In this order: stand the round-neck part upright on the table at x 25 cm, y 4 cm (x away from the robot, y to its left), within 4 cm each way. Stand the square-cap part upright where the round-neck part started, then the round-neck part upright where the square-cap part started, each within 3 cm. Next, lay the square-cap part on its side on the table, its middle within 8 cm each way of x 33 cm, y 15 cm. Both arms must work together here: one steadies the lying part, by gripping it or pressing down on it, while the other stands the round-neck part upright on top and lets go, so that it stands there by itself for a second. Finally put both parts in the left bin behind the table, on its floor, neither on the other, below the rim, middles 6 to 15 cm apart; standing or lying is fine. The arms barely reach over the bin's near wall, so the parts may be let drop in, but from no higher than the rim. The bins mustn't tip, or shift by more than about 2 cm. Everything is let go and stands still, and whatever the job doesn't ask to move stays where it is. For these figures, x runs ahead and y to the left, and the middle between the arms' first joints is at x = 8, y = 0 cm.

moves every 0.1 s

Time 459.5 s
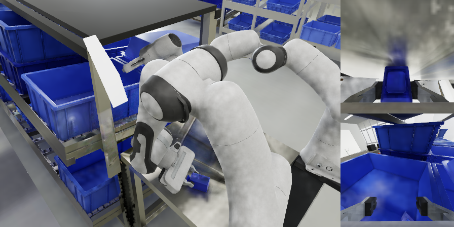C538 R448641524421556525539515591066e596607480 L524702405581550467538500593041e508570372

R547469482504501509500 L494476512503499503490
R556475479502501504500 L490471521506498506490
R562481477 L486467528509497509490
R553488481499501499500 L489471523508498508490
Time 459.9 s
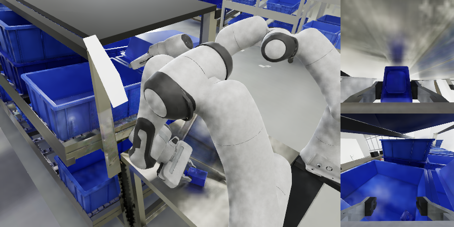C538 R458633519417548527537514592066e601591477 L522698410579554472535497594041e510567371

R555495482498502495500 L488476525509497510490
R558500481498503491500 L486482529510497511490
R562503479498503488500 L484485534512496513490
R553501482498503491500 L488486527510497510490
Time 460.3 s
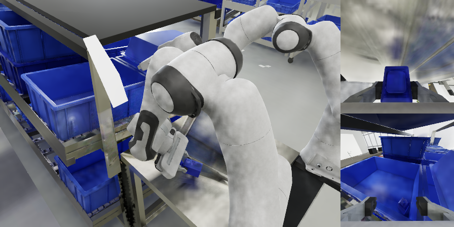C538 R469633515420554528540512591066e607578472 L517695419574564480532492594041e514564369

R555503483499503489500 L487486528511497510490
R557506484499504488500 L486485530512497511490
R561509483499505486500 L483485535513497513490
R552506486499504489500 L487485528510498510490
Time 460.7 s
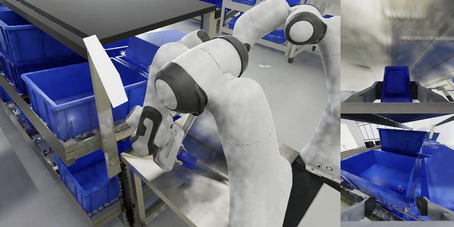C538 R479635512426561529542508590066e613570469 L513694426569572489529487595041e516563369

R554506486499504489500 L487484529511498510490
R556507487499505488500 L485484531512497511490
R561509487499505487500 L482484535513496513490
R551506490499504490500 L487485527511498510490
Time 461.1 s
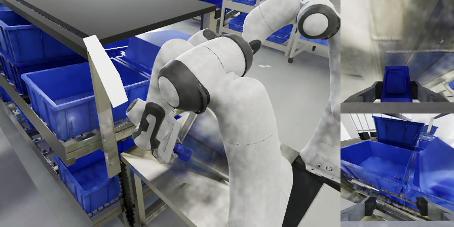C538 R490638509434569531546504589066e620563465 L509692435561579498527481594041e518562369

R553507492498504490500 L488483528511498510490
R555509495496505489500 L487483530512497511490
R559512496495505488500 L485481535513497512490
R549508496496504491500 L489483527510498510490
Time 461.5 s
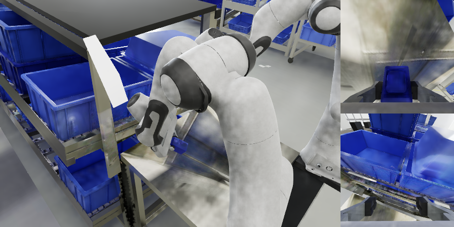C538 R504642508444577531550501587066e628558462 L504690445552585510526474593041e520561370

R550509498495504491500 L491479527510498510490
R552511501494505490500 L492477529512497511490
R556513503492505488500 L492474532513497513490
R546509503494504491500 L495476525510498511490
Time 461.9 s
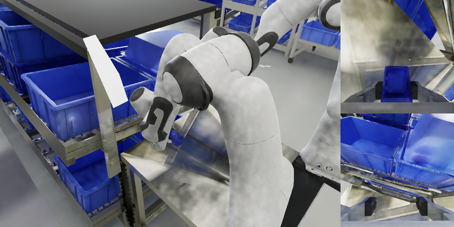C538 R514646509452583528553502585066e633555461 L501688453544588519525468591041e521561370

R547509504495504491500 L497473524510498511490
R548511504494505491500 L498470525511498512490
R553513505493506489500 L498466528513497514490
R544509504495505492500 L500471521510498511490
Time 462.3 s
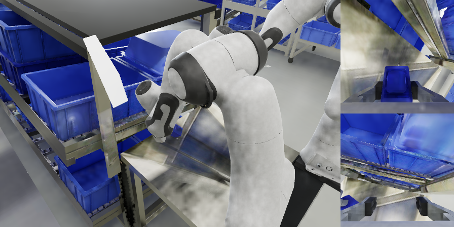C538 R527651511463590523557502582066e638553459 L500682462532590530526461589041e525559370

R545509505495505492500 L503468520510498511490
R547510505494505491500 L504466520510498512490
R552512506493505489500 L504462522512497514490
R542508505495504492500 L505468516509498512490
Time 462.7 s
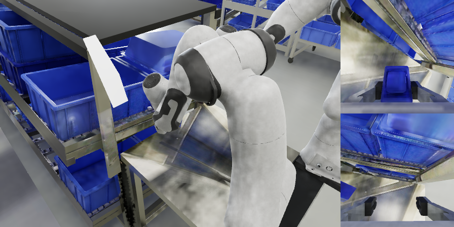C538 R538655513473595518560502580066e641551457 L500675470522589540527455585041e528558370

R543508505495505492500 L506466516509498513490
R545510505495505491500 L506465517510498514490
R550512506494506490500 L506461520511497515490
R546510507495506491500 L508458524513496516490
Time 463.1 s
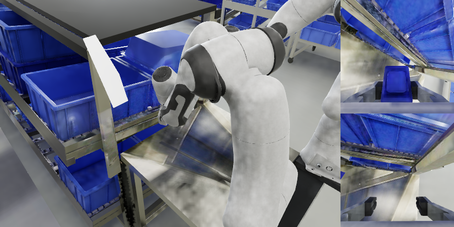C538 R549659515484598512563501577066e643550456 L501667477510587549531451582041e532557370

R541507507496505493500 L508455526513495516490
R533504505497504494500 L507458524512495515490
R524501502498503497500 L505457526513495515490
R516498501499503499500 L500455529514495516490
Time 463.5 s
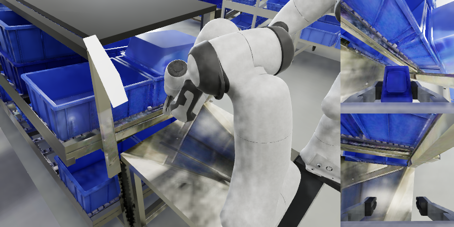C538 R556662517490599509566500576066e644550456 L503658486495580559535446577041e536556372

R512497500 L497459527512495514490
R510496500 L492460529510496515490
R510496500 L489461530508497515490
R510496500 L490467525507498512490
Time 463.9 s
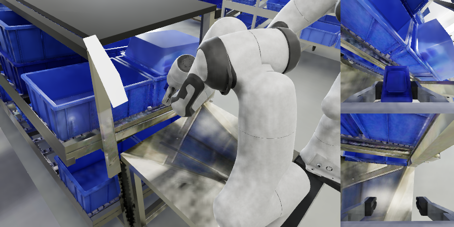C538 R556662516490599508566501575066e644550456 L500649493481574565540445573041e541557375

R509496500 L491466527507499512490
R507497500 L485467530506499514490
R504498500 L478466534506498516490
L474465539506498518490
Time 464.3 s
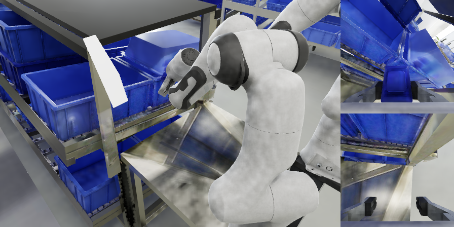C538 R559661516490599509567500574066e646549454 L496641500471568568547448572041e547558379

L480472534505499514490
R498501501 L478474535505499514490
R498502501 L474474535505498515490
R498501501 L469471537505498517490
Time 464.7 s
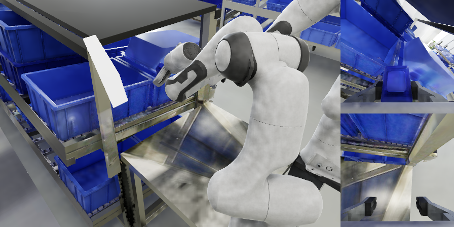C538 R559661516490599509567500574066e646549454 L491635507463562569552452570041e552561385

R498501501 L475476531505498514490
R498501501 L472482532503498515490
R498501501 L467487532502498517490
R498501501 L465489531502498517490
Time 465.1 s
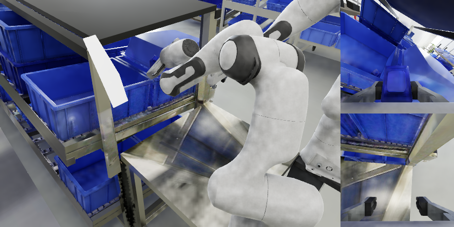C538 R559661516490599509567500574066e646549454 L483630514454555570558459570041e555567393

R498501501 L461499529497498515490
R498501501 L458508527493498513490
R498501501 L455514525488498512490
R498501501 L466510520491498508490
